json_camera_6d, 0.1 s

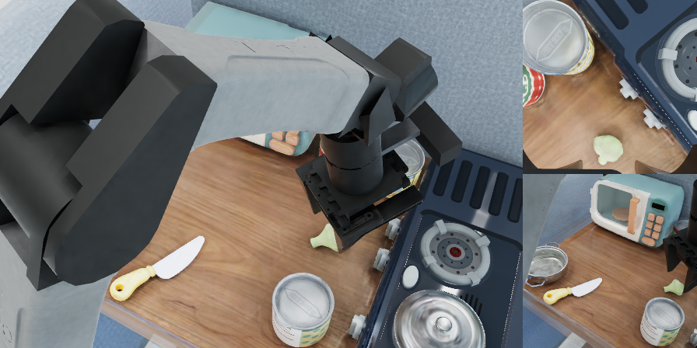R 82 64 666, 22 49 84, 43 73 -54, 59. Camera 623, 0 -59 -81
{"arm": {"position": [0.082, 0.064, 0.666], "rotation": [0.876, -0.479, 0.056, 0.431, 0.726, -0.536], "gripper": 0.059}}

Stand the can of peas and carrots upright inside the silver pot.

{"arm": {"position": [0.060, 0.058, 0.599], "rotation": [0.879, -0.472, -0.058, 0.367, 0.751, -0.549], "gripper": 0.074}}
